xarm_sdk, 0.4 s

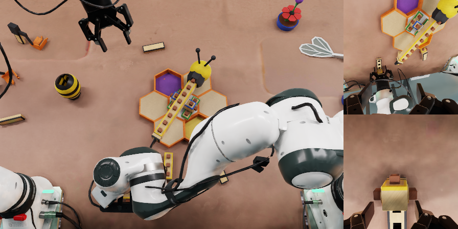R 30 181 15, 2 0 -100, 1 100 0, 70. L 385 186 360, -56 -31 -77, 12 -95 30, 76. Camera -89 19 1042, 36 1 -93, 0 -100 -2
right.set_servo_cartesian([29.9, 181.2, 14.6, -179.9, 0.9, 179.4])
right.set_gripper_position(677)
left.set_servo_cartesian([385.0, 185.8, 359.7, 158.7, 34.3, -5.5])
left.set_gripper_position(735)

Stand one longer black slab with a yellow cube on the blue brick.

right.set_servo_cartesian([30.9, 183.3, 14.6, -180.0, 0.8, 179.3])
right.set_gripper_position(679)
left.set_servo_cartesian([385.1, 185.7, 359.9, 158.6, 34.3, -5.5])
left.set_gripper_position(736)
